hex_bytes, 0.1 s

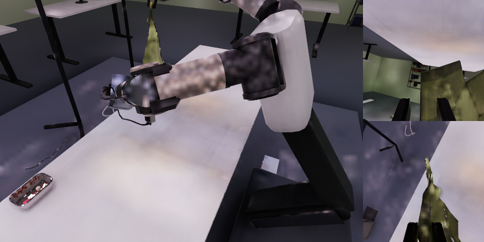R -126 207 1073, -27 88 40, 96 28 2, 12. L -64 550 857, 64 51 58, -74 18 65, 26. Camera 755, 0 61 79, 100 0 0

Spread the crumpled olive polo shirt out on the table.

800800800800800800CFF7FE80180E8008008006DD
